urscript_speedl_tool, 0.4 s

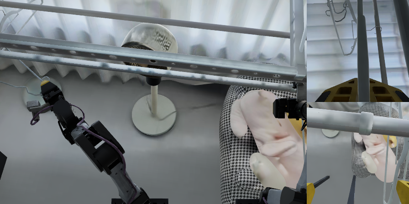R 458 1127 519, 1 88 48, 100 -1 0, 94. L -401 1245 670, -57 -3 82, 3 -100 -2, 6. Camera 1445, 0 90 43, 100 0 0

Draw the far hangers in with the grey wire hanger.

speedl(in_tool([0.000, 0.000, 0.000, 0.00, 0.00, 0.00]), a=5) # right
rq_move(0) # right
speedl(in_tool([-0.002, 0.002, 0.004, 0.00, -0.01, 0.01]), a=5) # left
rq_move(255) # left
